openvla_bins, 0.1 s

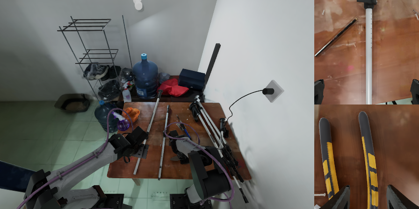R 203 330 776, 52 55 65, 1 76 -65, 36. L -113 248 700, 7 35 93, 97 18 -14, 88. Camera 839, -1 -66 -75

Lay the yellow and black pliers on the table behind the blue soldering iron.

128 128 128 128 128 128 103 128 128 128 128 128 128 255
